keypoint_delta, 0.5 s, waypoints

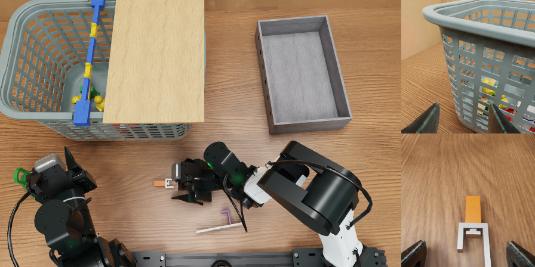R -96 882 176, -87 49 -2, -2 0 100, 64. L -320 670 194, -43 17 89, 90 -2 44, 38. Camera 895, -3 94 34, 100 4 0

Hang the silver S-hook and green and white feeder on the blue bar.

R495501504500502500503501509 L500500500504500502496500498
